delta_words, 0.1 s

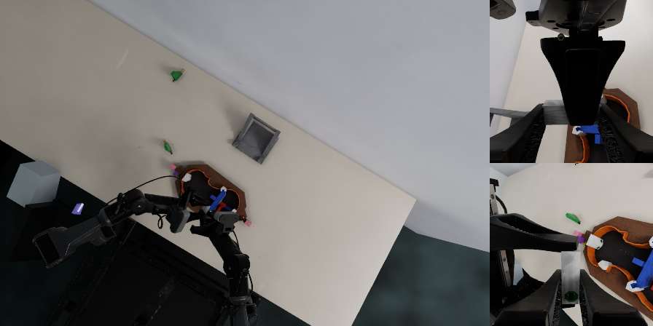R -143 1056 -83, -52 59 62, 73 69 -4, 15. L -151 1054 -70, 80 59 -14, -46 44 -77, 53. Camera 1314, -1 100 8, 100 1 0

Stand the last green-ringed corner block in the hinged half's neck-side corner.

R right 0 tipaway 0 close 15 L tipaway 0 open 14
